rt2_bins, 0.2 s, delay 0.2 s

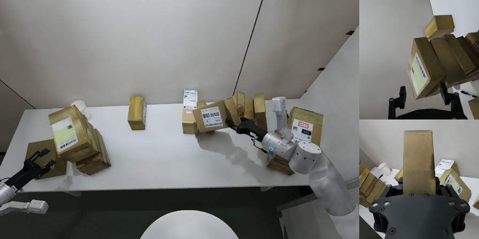R 484 -166 366, 68 66 -31, 53 -74 -42, 43. L 340 513 342, 85 -41 -34, -30 14 -94, 60. Camera 105 -3 1030, 50 5 -87, 2 -100 -4

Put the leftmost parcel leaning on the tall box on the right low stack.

0 122 108 132 127 112 128 255 128 128 128 128 127 128 37
